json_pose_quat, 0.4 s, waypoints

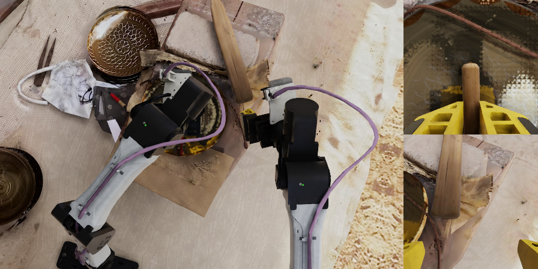R 384 -77 391, 66 39 -65, 50 -86 -1, 79. L 351 106 314, 48 5 -87, 23 -97 8, 13. Camera -20 -50 1468, 28 8 -96, 28 -96 0
{"right": {"position": [0.384, -0.077, 0.391], "rotation": [0.112, -0.876, -0.235, -0.405], "gripper": 0.079}, "left": {"position": [0.351, 0.106, 0.314], "rotation": [0.007, 0.960, 0.124, 0.250], "gripper": 0.013}}

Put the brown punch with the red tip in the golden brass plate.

{"right": {"position": [0.385, -0.077, 0.391], "rotation": [0.107, -0.877, -0.236, -0.404], "gripper": 0.080}, "left": {"position": [0.368, 0.104, 0.315], "rotation": [-0.001, 0.948, 0.133, 0.288], "gripper": 0.000}}
